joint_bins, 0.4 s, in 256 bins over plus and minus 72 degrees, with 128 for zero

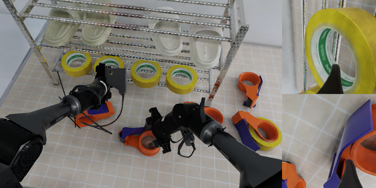R joints 38 112 -79 24 48 85, 300 24 71, 2 42 -91, -86 -46 -23, 47. L joints -18 104 -64 75 17 0, 483 221 102, 76 9 -64, -64 -7 -77, 69. Camera 13 2 768, 54 10 -84, 18 -98 0

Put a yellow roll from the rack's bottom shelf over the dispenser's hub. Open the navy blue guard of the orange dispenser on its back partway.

128 130 125 127 129 129 168 129 132 126 132 127 125 74
